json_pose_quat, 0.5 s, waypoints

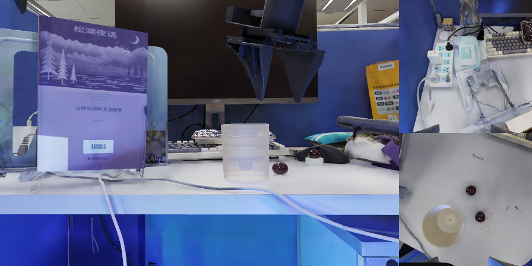R 362 -125 137, 36 17 -92, 44 -90 1, 73. L 330 306 270, 74 1 -67, 1 -100 0, 74. Camera -40 -5 73, 100 2 1, 2 -100 -1
{"right": {"position": [0.362, -0.125, 0.137], "rotation": [0.042, -0.954, -0.221, -0.196], "gripper": 0.073}, "left": {"position": [0.330, 0.306, 0.270], "rotation": [0.001, -0.913, -0.006, -0.408], "gripper": 0.074}}

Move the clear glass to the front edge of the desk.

{"right": {"position": [0.390, -0.111, 0.119], "rotation": [0.042, -0.953, -0.222, -0.201], "gripper": 0.032}}
